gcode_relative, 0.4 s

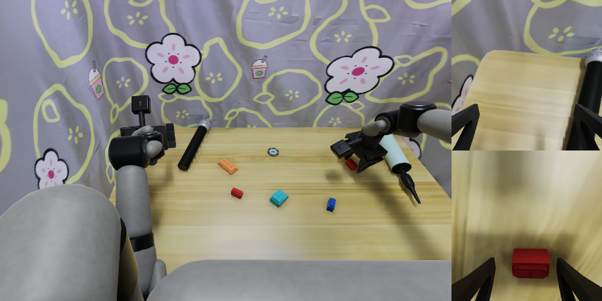R 535 -352 22, -2 -1 -100, 95 30 -2, 57. L 554 274 127, 83 11 -55, 14 -99 0, 89. Base. Camera 64 60 568, 69 0 -72, 0 -100 0

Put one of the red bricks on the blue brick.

T1 G91 G1 X1.8 Y1.0 Z-0.8 A0.2 B-0.2 C0.1 S0.0
